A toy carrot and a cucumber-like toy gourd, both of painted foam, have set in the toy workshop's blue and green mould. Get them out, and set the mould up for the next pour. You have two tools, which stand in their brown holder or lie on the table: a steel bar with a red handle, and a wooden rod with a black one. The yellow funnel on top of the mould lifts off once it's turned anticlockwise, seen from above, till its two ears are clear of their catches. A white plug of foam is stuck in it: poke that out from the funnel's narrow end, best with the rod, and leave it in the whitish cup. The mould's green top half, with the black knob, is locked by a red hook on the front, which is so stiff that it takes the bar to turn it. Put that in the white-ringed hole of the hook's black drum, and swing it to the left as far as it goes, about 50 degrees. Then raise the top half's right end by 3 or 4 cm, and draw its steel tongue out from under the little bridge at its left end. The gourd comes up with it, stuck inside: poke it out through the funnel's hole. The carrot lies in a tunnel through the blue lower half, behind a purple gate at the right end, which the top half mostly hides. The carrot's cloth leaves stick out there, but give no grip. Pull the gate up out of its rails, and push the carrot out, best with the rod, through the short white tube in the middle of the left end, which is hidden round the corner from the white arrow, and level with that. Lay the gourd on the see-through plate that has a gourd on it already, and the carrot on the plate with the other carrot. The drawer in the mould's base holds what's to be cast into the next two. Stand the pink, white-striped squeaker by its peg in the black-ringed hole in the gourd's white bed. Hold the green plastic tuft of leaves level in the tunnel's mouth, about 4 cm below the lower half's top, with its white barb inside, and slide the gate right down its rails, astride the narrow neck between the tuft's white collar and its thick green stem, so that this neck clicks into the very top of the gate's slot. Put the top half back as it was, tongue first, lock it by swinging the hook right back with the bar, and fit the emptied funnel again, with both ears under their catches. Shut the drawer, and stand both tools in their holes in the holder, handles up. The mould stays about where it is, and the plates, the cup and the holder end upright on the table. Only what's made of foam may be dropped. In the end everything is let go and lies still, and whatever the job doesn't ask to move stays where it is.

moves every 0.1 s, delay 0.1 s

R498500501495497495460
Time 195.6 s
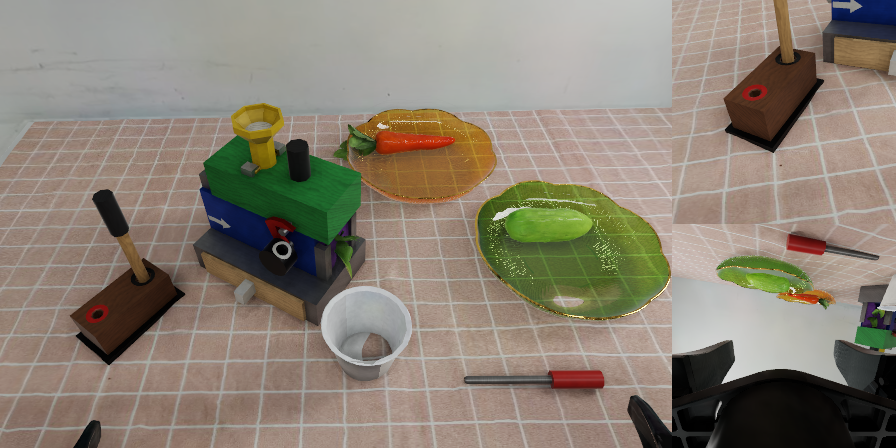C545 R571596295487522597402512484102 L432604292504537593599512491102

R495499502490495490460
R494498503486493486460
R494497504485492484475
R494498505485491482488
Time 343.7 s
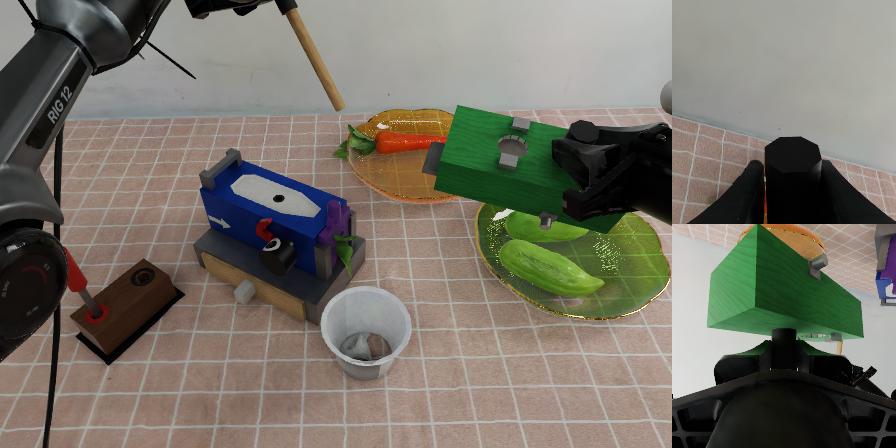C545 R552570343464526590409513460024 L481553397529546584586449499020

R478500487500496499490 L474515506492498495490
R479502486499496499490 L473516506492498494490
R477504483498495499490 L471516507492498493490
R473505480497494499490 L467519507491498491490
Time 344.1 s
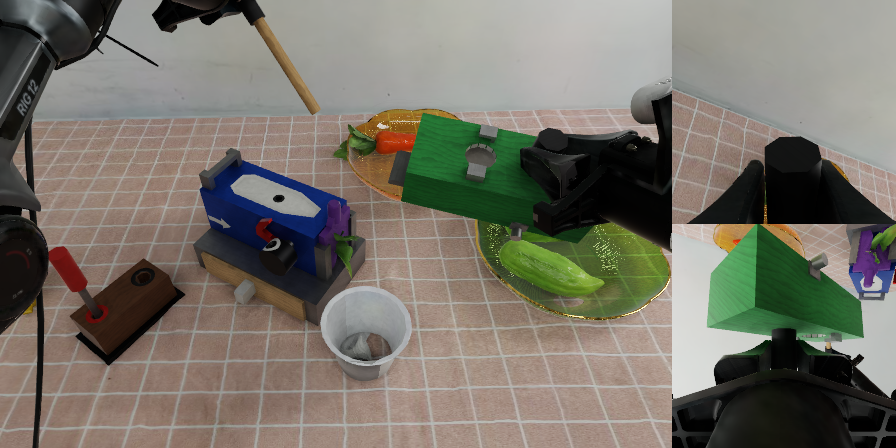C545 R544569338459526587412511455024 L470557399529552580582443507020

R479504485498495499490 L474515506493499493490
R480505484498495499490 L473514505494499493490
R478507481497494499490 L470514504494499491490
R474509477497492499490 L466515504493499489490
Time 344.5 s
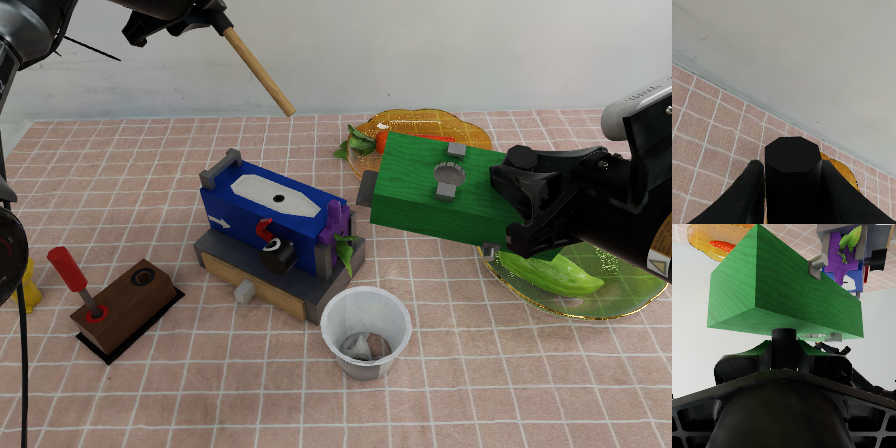C545 R535570333453527584414508449024 L460561400531555577576437515020

R480507482498494499490 L473514504494499492490
R481508481498494498490 L472515502494499492490
R479510478497493498490 L470512501495499490490
R476513475496491498490 L466511500495499488490
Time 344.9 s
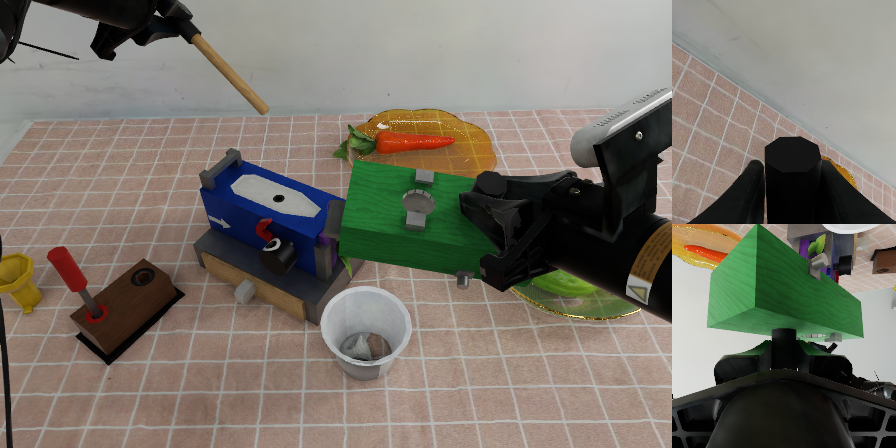C545 R528572326446530579418505442024 L448564402534556575569430521020

R482510481497493498490 L473511501496499491490
R483511480497493498490 L471512500496499490490
R481512477496492498490 L469510499497500489490
R478515473495491498490 L466509497497500487490
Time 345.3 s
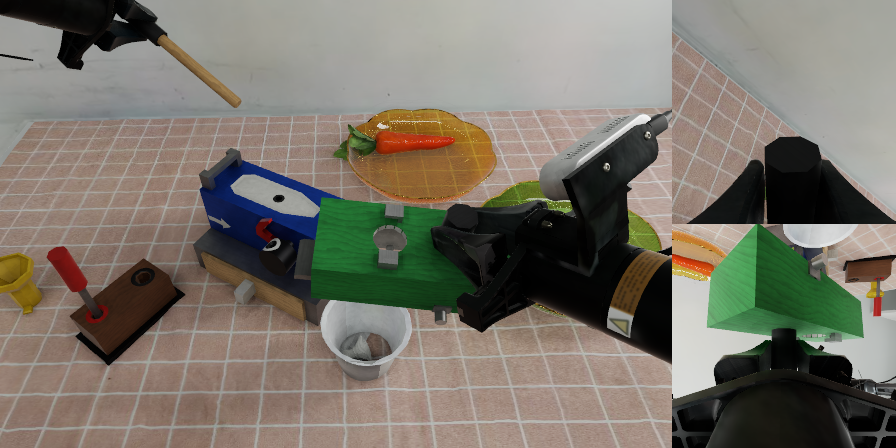C545 R521575320440534573423503436024 L437566402538554575559424525020

R484512480497493498490 L473509498497500490490
R486514480497493497490 L472511498497500490490
R484517477496493497490 L470513498497500488490
R481521473495491496490 L466512498498501486490
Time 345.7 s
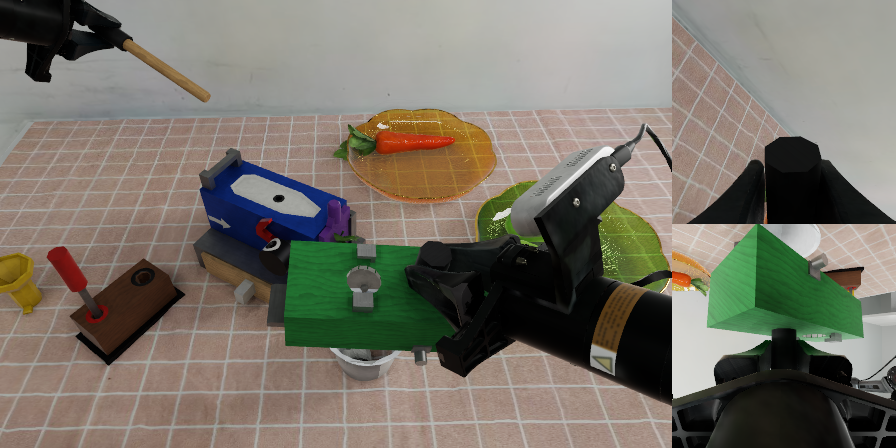C545 R515579312435538566429499430024 L426568401543551574549418529020

R486516480497493497490 L474508499499500490490
R488520481497494496490 L481518502499501492490
R487525480496493495490 L488527505498502493490
R485531476494492494490 L490537508496503492490
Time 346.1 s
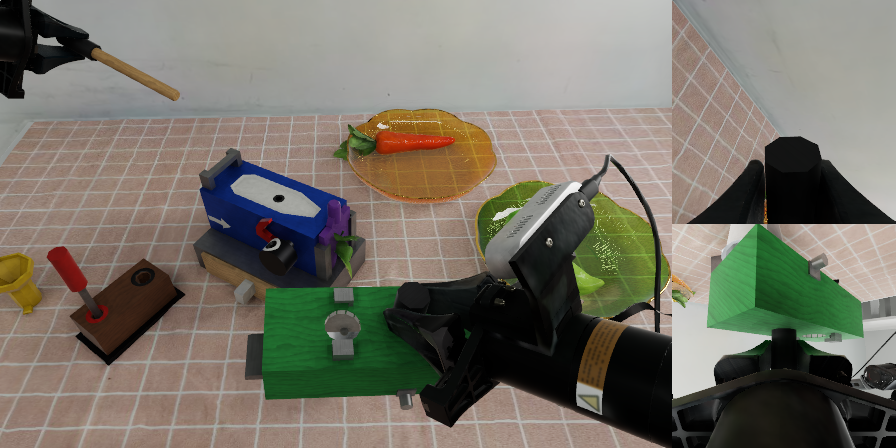C545 R511584305431542559434496425024 L416572401546547575539413531020

R487532481496493495490 L492546508494503492490
R491531487497495496490 L493547507494503493490
R493529491499496497490 L496544507495503494490
R495520495500497498490 L500528505497503496490
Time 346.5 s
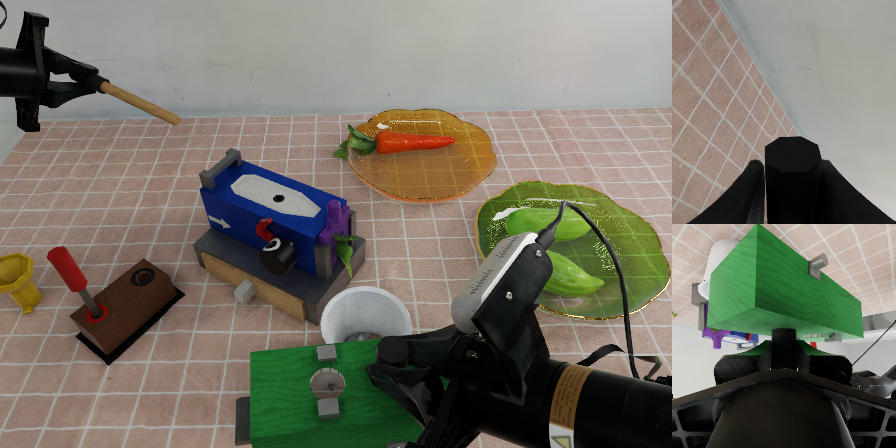C545 R507594300429549551438494421024 L413587404551549571533413536020

R496518497502497499490 L501528503497503496490
R497519499502497499490 L501532502496503495490
R497523500502497499490 L500539503495503494490
R498518499502498499490 L500531502497502495490
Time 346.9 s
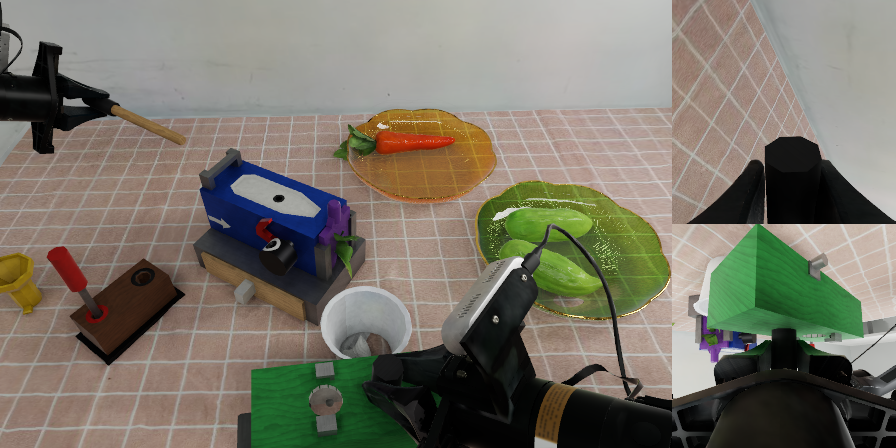C545 R507600299429549550439493421024 L412597405554549568531413539020

R498520499502498499490 L501533500496502495490
R499521499502498498490 L502532499497502496490
R498522499 L501533501498501496490
R499517498502498499490 L500528501498501497490
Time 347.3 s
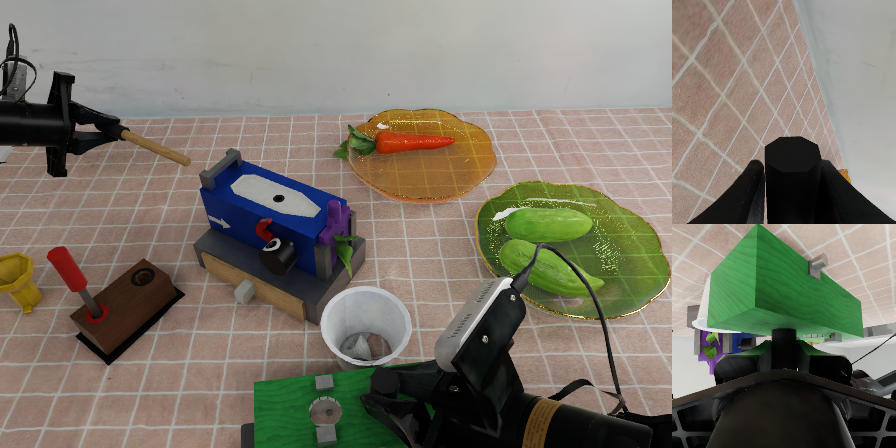C545 R506606299429549550439494421024 L413608405558550564528414542020

R499518498 L503524499
R499518498502498499490 L505518497
R499518498501497499490 L507514497
R499515497501497499490 L507506499
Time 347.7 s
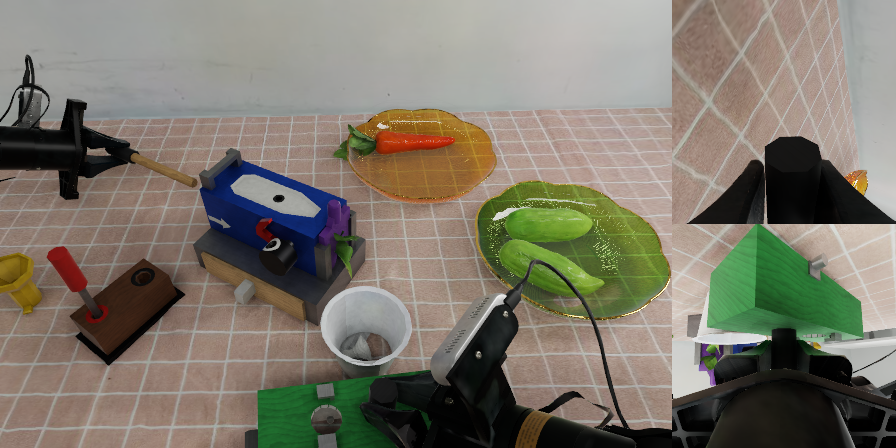C545 R506611300429549551439494421024 L414618404559552562526415546020

R500512497 L509501499
R499509497 L510498499
R499508497 L512497498
R500508496 L513497498
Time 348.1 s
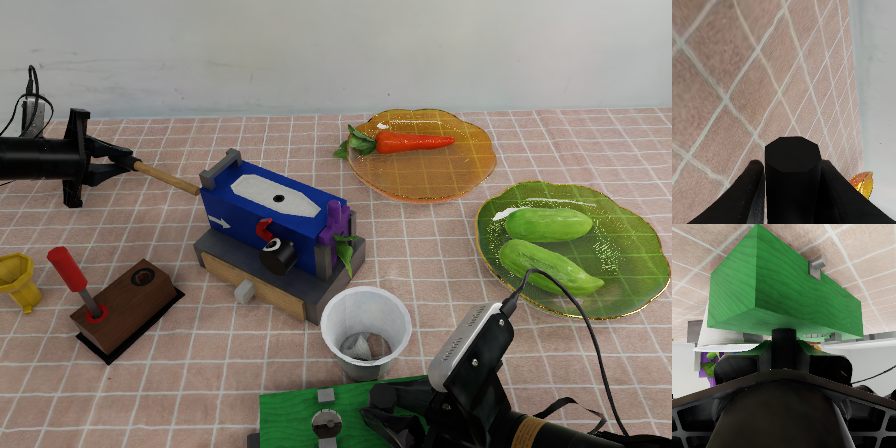C545 R506614300429549551439494421024 L414620402558551563526415545020

R500509496501498498490 L513498497
R500508496501498498490 L511498498
R500507495501497498490 L509498499
R500505495501497499490 L507497501
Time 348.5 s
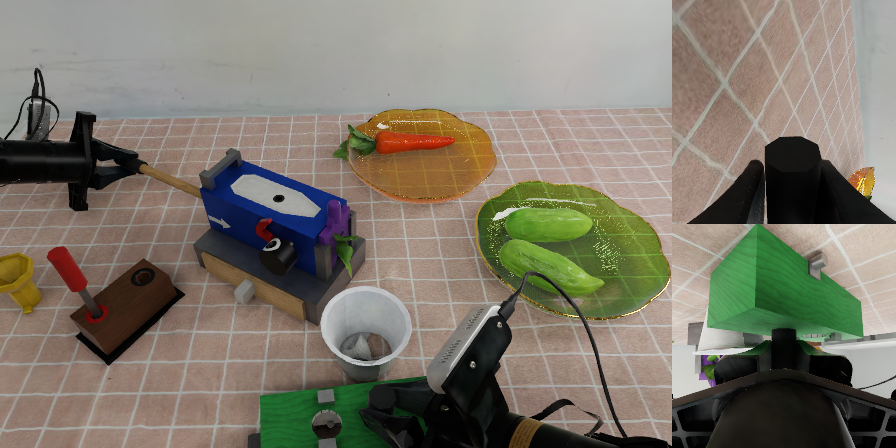C545 R506615300429549551439494421024 L417620401558551563526415545020

R500505495501497499490 L506496501
R500505495501497498490 L506496501
R500505495501497498490 L505496501
R500505495500497498490 L506496501
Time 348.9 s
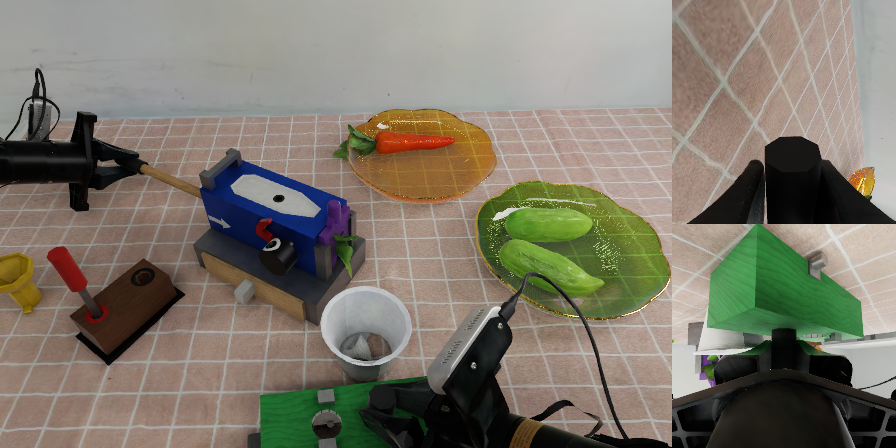C545 R506615300429548551439494421024 L417620401558551563526414545020

R500505495500497498490 L506496501
R500505495500497498490 L506497501
R500505495501497498490 L506497501
R500505495500498498490 L506497501
R500505495500498498490 L506497501
R500505495500498498490 L505497501
R500505496500498498490 L505497501
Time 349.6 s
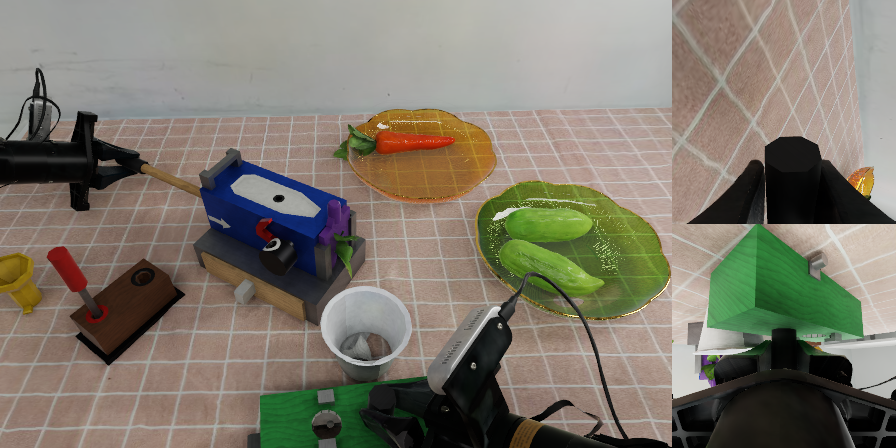C545 R506615300429548551439494421024 L417620401559551563526414544020

R500505496501497498490 L503497500
R500505495501497498490 L502498500
R500505495500497498490
R500505495500497498490
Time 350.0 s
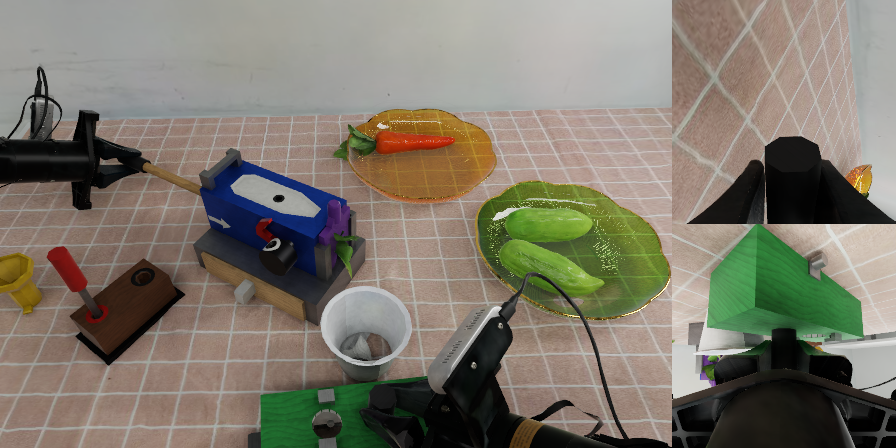C545 R506615300429548552439494421024 L418620401559550563526414544020

R500505495500497498490
R500505495501497498529
R500505495501497498529
R500505495500497498522
R502510493499498496500
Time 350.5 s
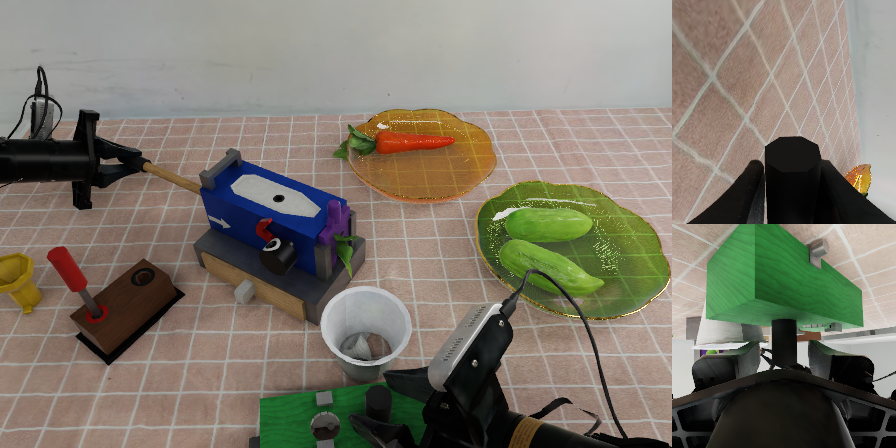C545 R505613301428545552439494421050 L418619401559550564526414544020

R504513493498498495500
R504514493498497494500
R504514492498497494500
R506513490498497494500
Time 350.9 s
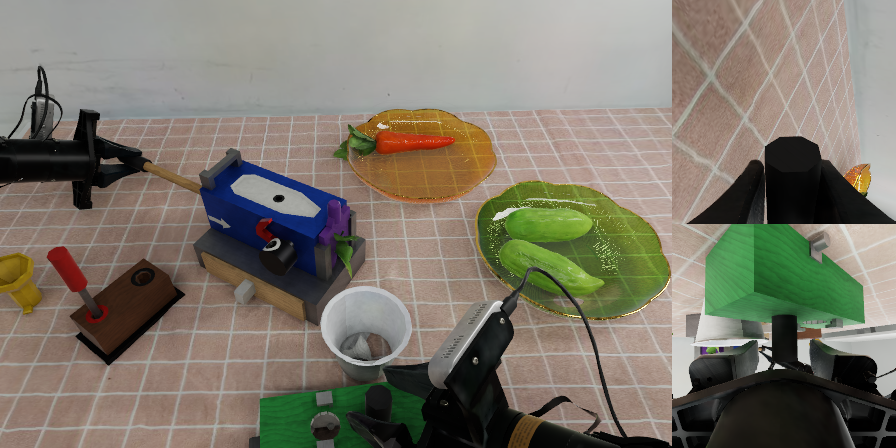C545 R505612301428544553439494421051 L418619401559550564526414544020

R508512489498497494500
R509513488497497494500
R511515487497497493500
R513517486496497492500
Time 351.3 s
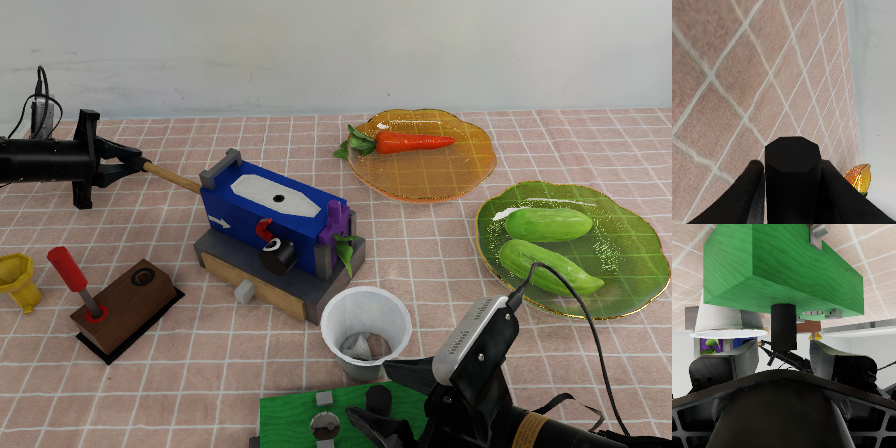C545 R505610301427542553439494421051 L418619401559550564526414544020

R513519486496497492500
R511520488496497492500
R509521489496497491500
R508521490497497491500
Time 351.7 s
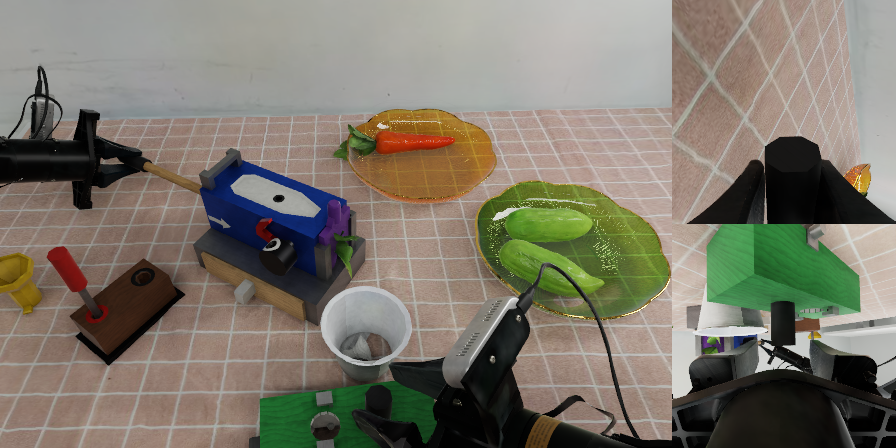C545 R506609300426542553439493421051 L418619401559550564526414544020

R508522490497497492500
R507521490497497492500
R507520490497497492500
R507520490497497492500
R507520490497497492500
R507520490497497492500
R507520490497497492500
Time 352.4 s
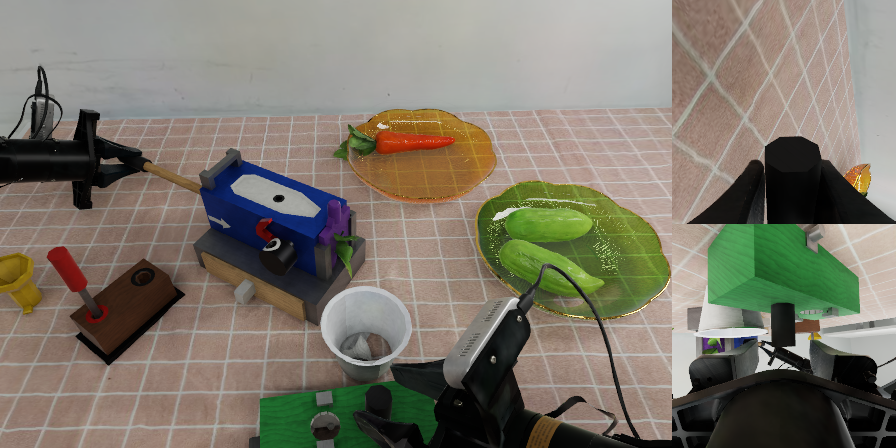C545 R507609300427543553439493421051 L418619401559550564526414544020

R506517492498498493500
R504512494499498495500
R502508497500499497500
R501506498
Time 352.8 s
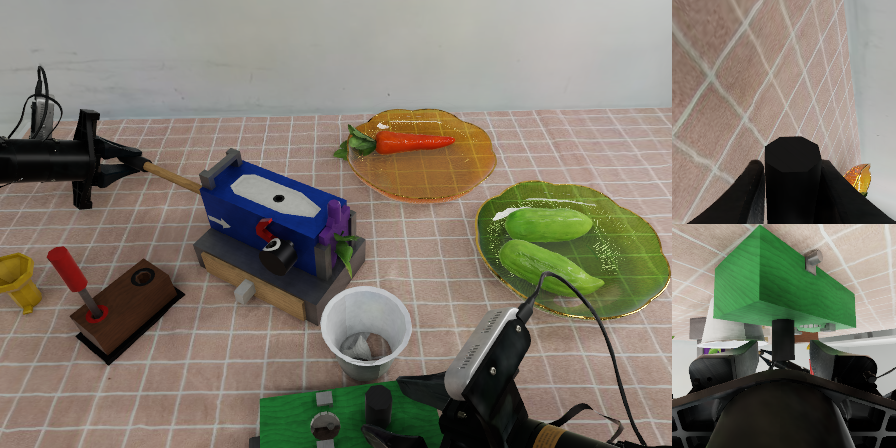C545 R508612298428547551440494420051 L418619401559550564526414544020

R501505498
R501505499
R501504500
R501504500
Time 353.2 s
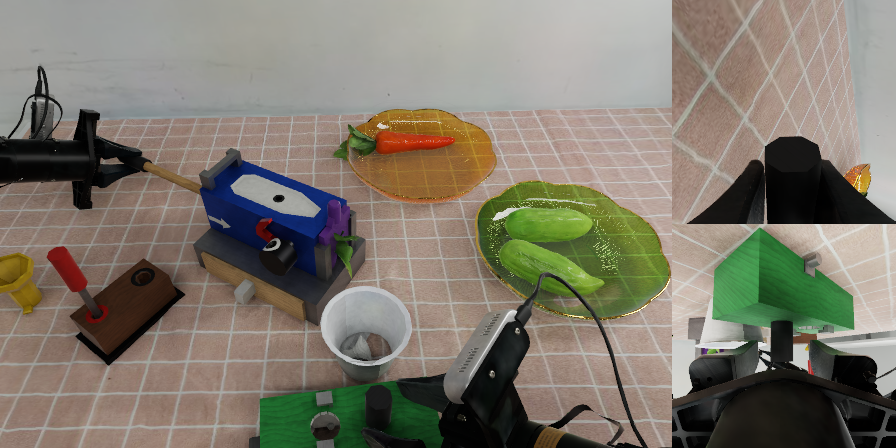C545 R508613298428548551440495420051 L418619401559550564526414544020

R501505499
R501504499
R501504499
R501504500
R501504500
R501504500
R501504499
R506491495
R511478492
R511472507499503495486
R507472524499506492486
R502478538500507490494
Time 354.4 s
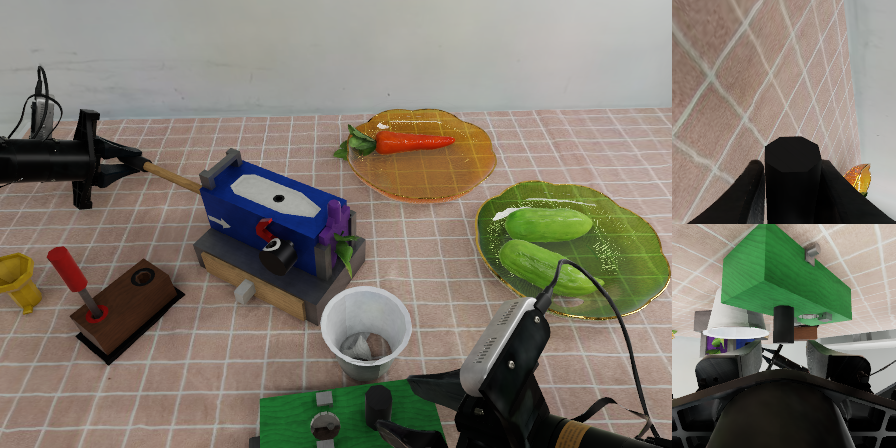C545 R511607298430550551439497421041 L418619401559550564526414544020

R499484542500507490500
R498489543500507489500
R499496530499504491500
R499497530498504492500
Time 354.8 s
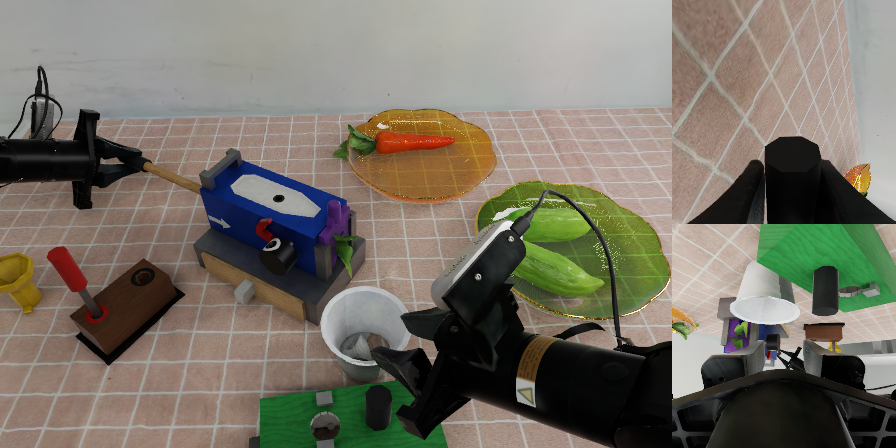C545 R510601311440557556434504425038 L418619401559550564526414544020

R498496535496504492500
R497493542495504491500
R498495531496502493500
R497495529495499494500
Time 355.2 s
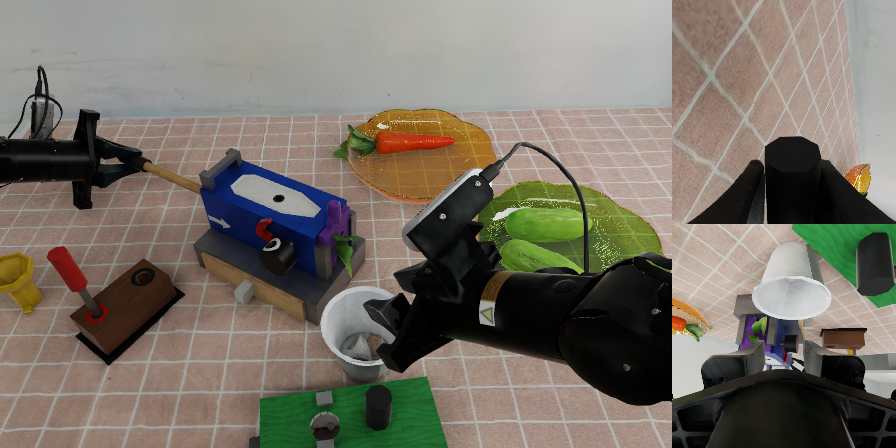C545 R509599322448564557431508428038 L418619401559550564526414544020

R495494533494498494500
R493491539493497494500
R495493528494498496500
R494493525494495497500
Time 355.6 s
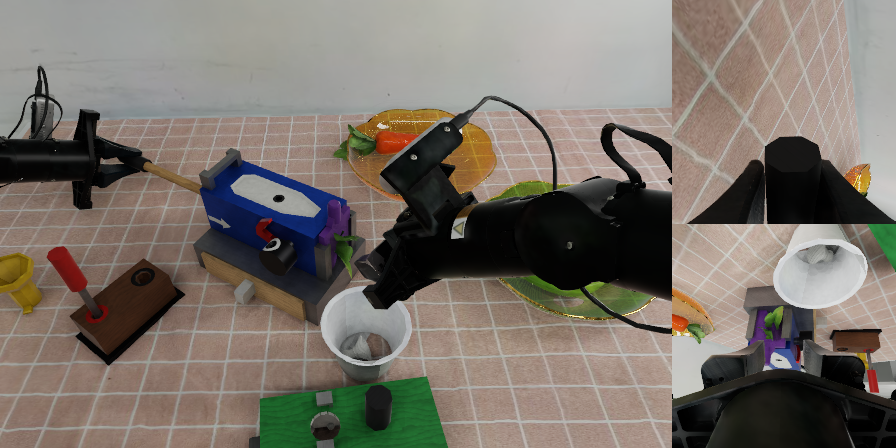C545 R508596334451570552433508426038 L418619401559550564526414544020

R493492523494493498500
R492490524494491499500
R493491521495492500500
R495493516496493500500
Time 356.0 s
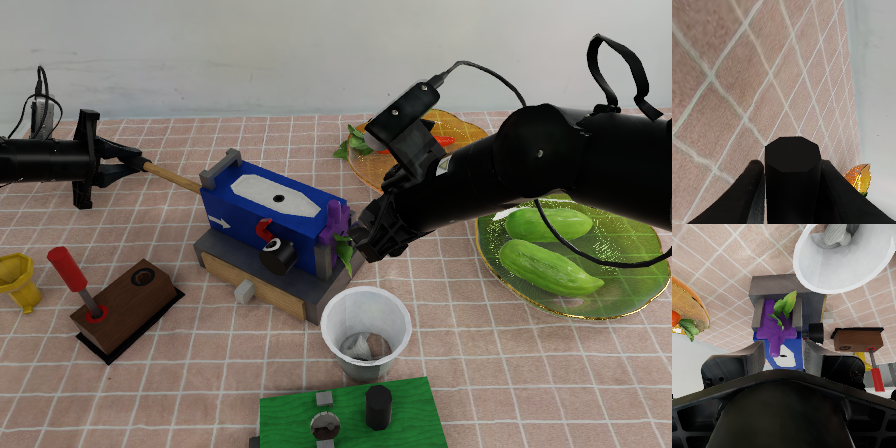C545 R505594342450574544439505421038 L418619401559550564526414544020

R494496512497495501500
R494498510498495501500
R494499509498496501500
R494499509498496501500
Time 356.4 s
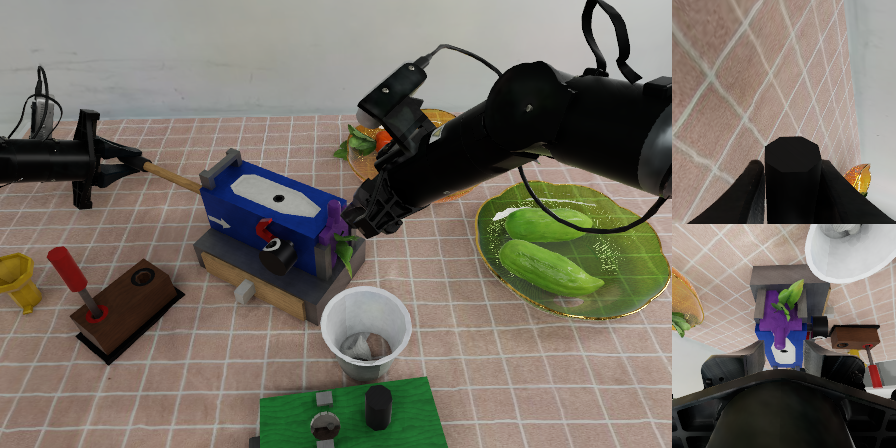C545 R504593346447575539444503417038 L418619401559550564526414544020

R494499508498497501500
R494498508499497502500
R495498507499497502500
R497498505
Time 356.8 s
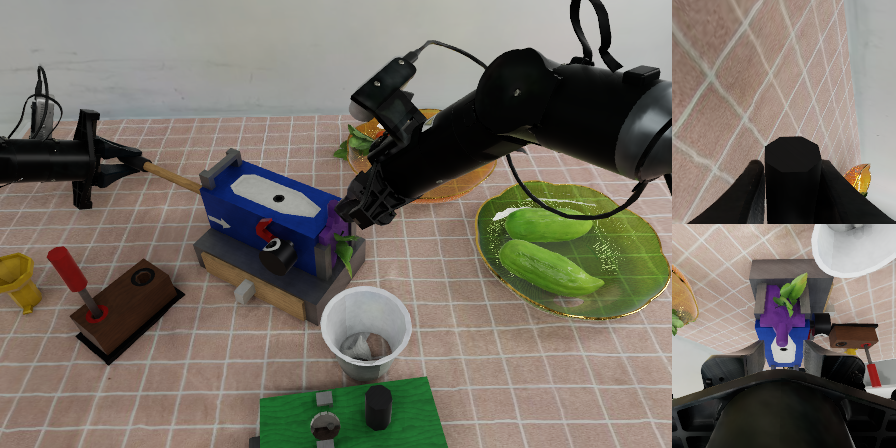C545 R502593349445576536447501415038 L418619401559550564526414544020

R499499503
R499499502
R499498502
R499498501
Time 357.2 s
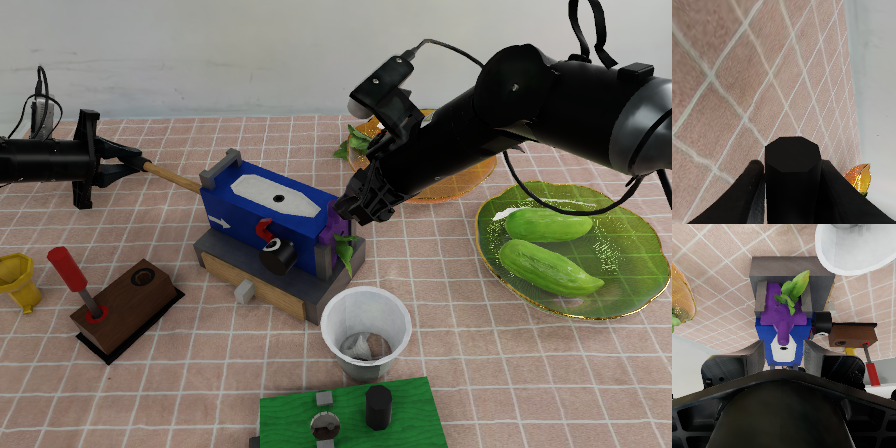C545 R501593349444575535448501415038 L418619401559550564526414544020

R500498501
R500498501
hold
hold
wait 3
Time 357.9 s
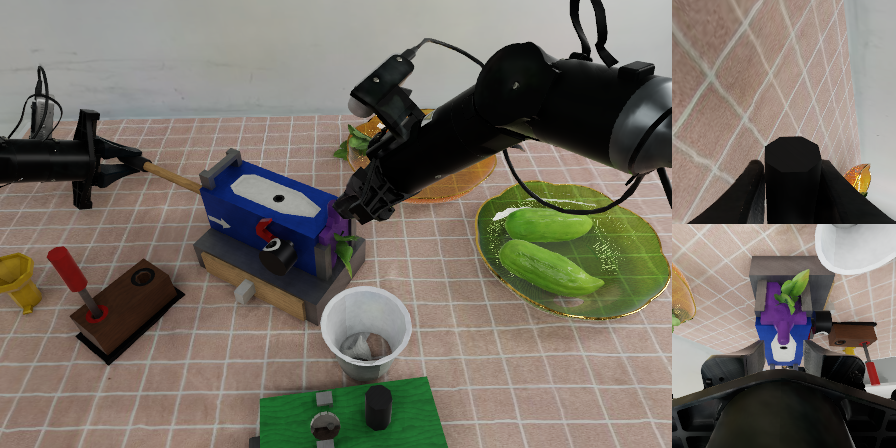C545 R501593349444575535448500415038 L418619401559550564526414544020

hold
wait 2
R495506503
R491512506
R491511505
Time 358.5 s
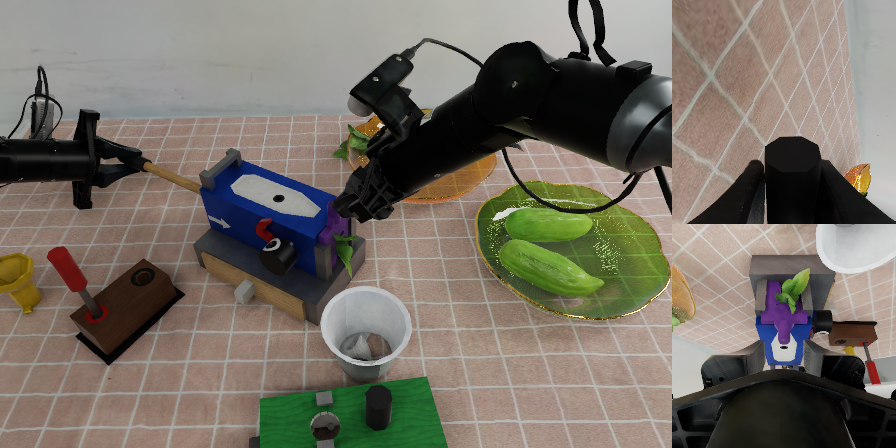C545 R501593350444575534448499415038 L418619401559550564526414544020

R490510505
R489507505
R489506506
R491503504
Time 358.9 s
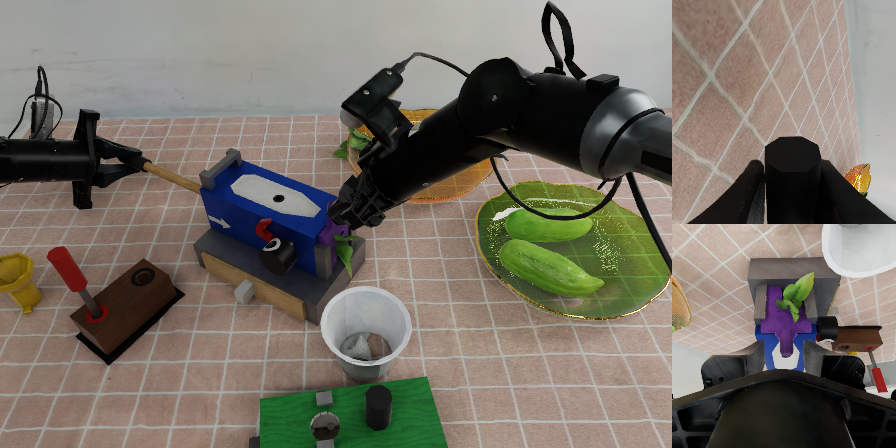C545 R499598352444576533448499415038 L418619401559550564526414544020

R492503503
R492503503
R492503504
R492504504
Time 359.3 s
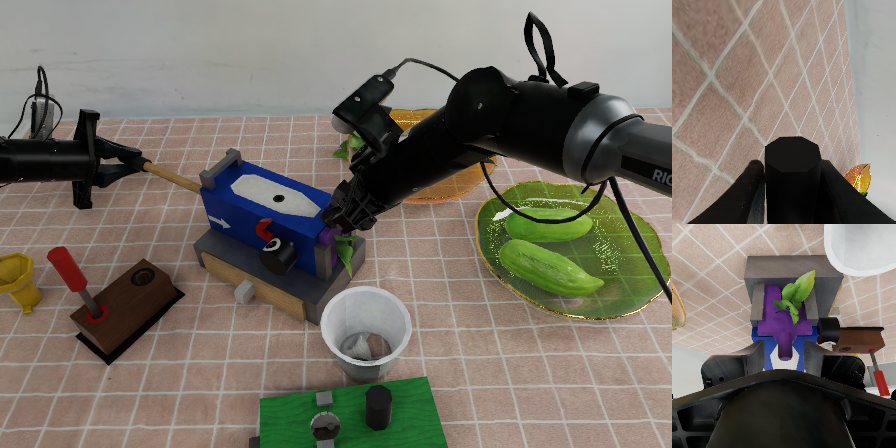C545 R497600353444576533448499415038 L418619401559550564526414544020

R492504504
R494502503
R495500502
R496498501
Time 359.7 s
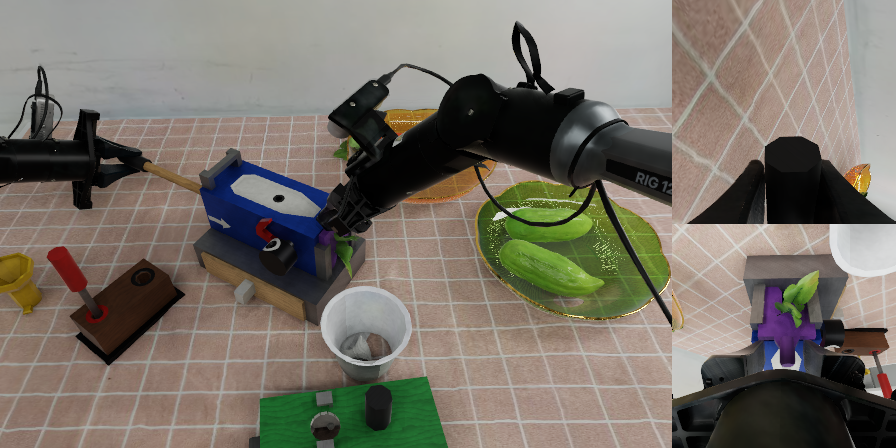C545 R496602354444576533447499415038 L418619401559550564526414544020

R496497501
R497497501
R497497501
R496498500
R496498500
R496498500
R497498501
R497498501
R498498501
R498498500
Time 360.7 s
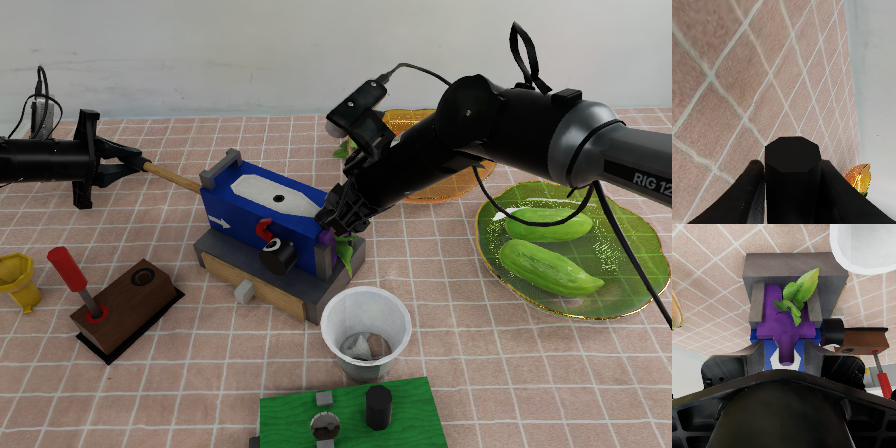C545 R496601354444576534448499415038 L418619401559550564526414544020

R498499500
R498499500
R498498500
R498499500
R498499500
R498499500
R498499500
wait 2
R499499500501500500462
R499499500500500500462
R500500500500500500478
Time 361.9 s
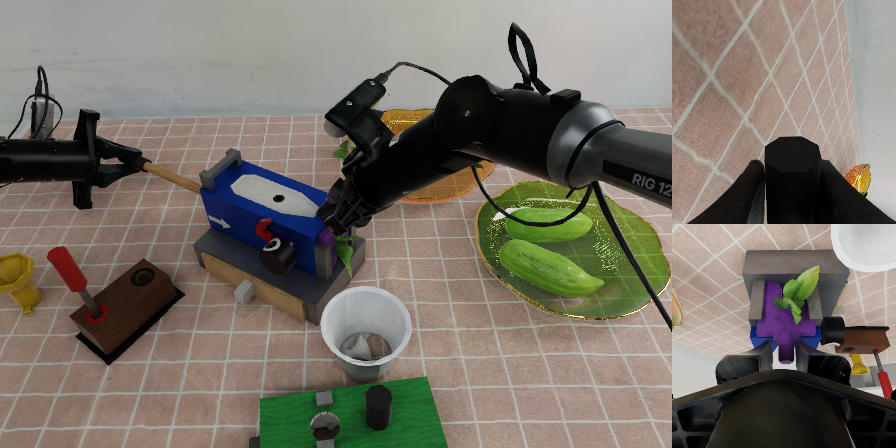C545 R495601354444575534448500415018 L418619401559550564526414544020

R501500500500500500486
R501500500500500500486
R501500500500500500486
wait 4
R501494500
R501487499
R501482499
R501477499
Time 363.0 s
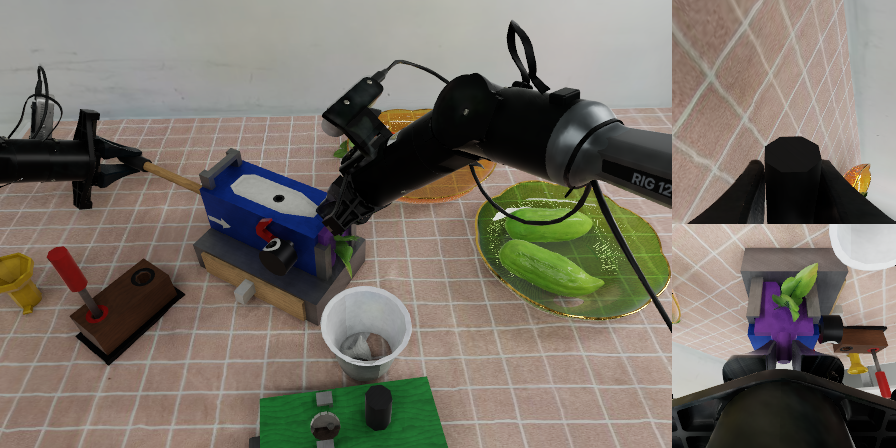C545 R495600354444575534448500414014 L418619401559550564526414544020

R500474499
R501472499
R501470499
R501469498
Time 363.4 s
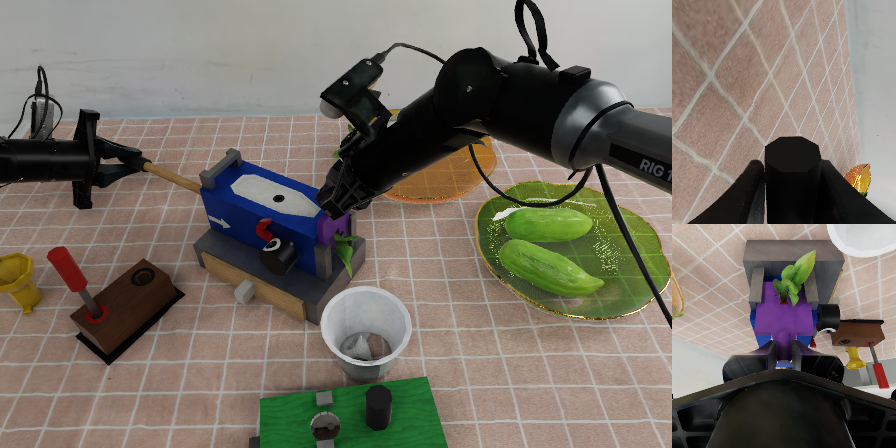C545 R495595354444576533449500414015 L418619401559550564526414544020

R501465498
R501461498
R510464489
R519470481500502501490
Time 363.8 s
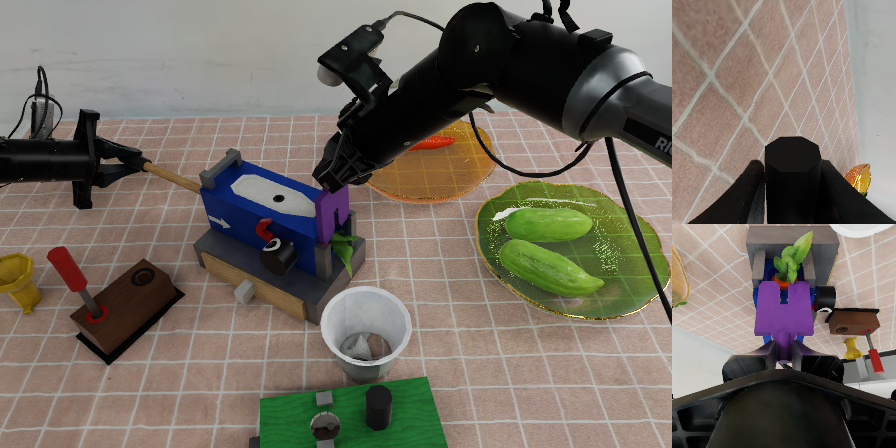C545 R495586353443575533449499414015 L418619401559550564526414544020

R527483474500503501490
R532496470499504501490
R532503470499504501490
R531506472501505501490
